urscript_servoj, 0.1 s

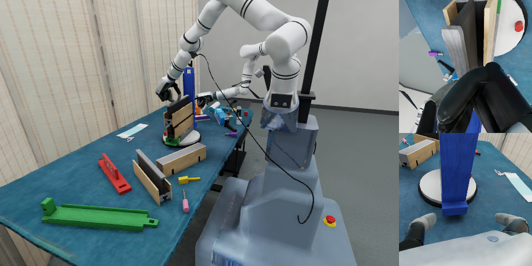R joints 50 -84 -14 -75 -50 68 38, 479 -235 117, 24 85 -46, 97 -20 14, 87, tips -5 73 142, -12 148 152, -15 87 76, -34 79 72, -51 80 66. L joints -121 -68 29 -81 2 0 -11, 475 28 223, -31 -49 -81, 95 -13 -29, 17, tips 1 95 118, 21 115 148, 21 87 84, 37 78 73, 54 80 67. Camera 1 906 486, 34 -85 -40, -93 -37 -1
servoj([0.8714, -1.4744, -0.2387, -1.3020, -0.8693, 1.1794, 0.6548]) # right
rq_move(41) # right
set_thumb([-0.005, 0.073, 0.142]) # right
set_index([-0.012, 0.148, 0.152]) # right
set_middle([-0.015, 0.087, 0.076]) # right
set_ring([-0.034, 0.079, 0.072]) # right
set_little([-0.051, 0.080, 0.066]) # right
servoj([-2.1034, -1.1814, 0.5140, -1.4211, 0.0413, 0.0087, -0.2001]) # left
rq_move(214) # left
set_thumb([0.001, 0.095, 0.118]) # left
set_index([0.021, 0.115, 0.148]) # left
set_middle([0.021, 0.087, 0.084]) # left
set_ring([0.037, 0.078, 0.073]) # left
set_little([0.054, 0.080, 0.067]) # left

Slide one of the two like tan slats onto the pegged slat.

rq_move(29) # right
servoj([-2.1247, -1.2010, 0.5266, -1.4024, 0.0292, -0.0039, -0.2124]) # left
rq_move(255) # left
set_thumb([0.001, 0.094, 0.119]) # left
set_index([0.021, 0.114, 0.147]) # left
set_ring([0.037, 0.078, 0.072]) # left
